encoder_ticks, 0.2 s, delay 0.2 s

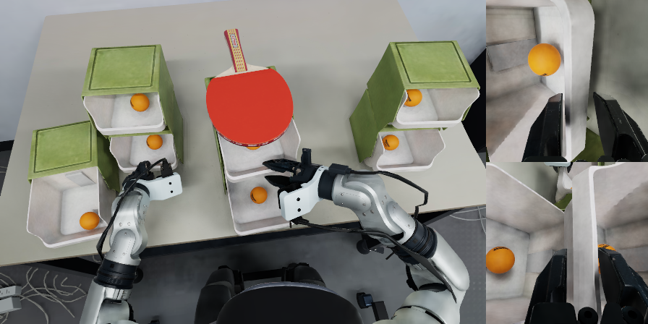R joints -43 -49 28 -26 -1 14 51, 298 -6 180, 40 80 -45, 59 15 79, 25. L joints -13 45 -6 -7 49 19 -48, 359 268 52, 79 8 -61, -60 -5 -79, 24. Camera 67 42 694, 44 0 -90, 1 -100 0
1555,1492,2364,1755,2033,2207,2625,25,1904,2557,1978,1963,2610,2266,1505,24

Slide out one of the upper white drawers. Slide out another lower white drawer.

1651,1428,2311,1590,2055,2274,2615,17,2075,2568,2035,1778,2611,2304,1499,16
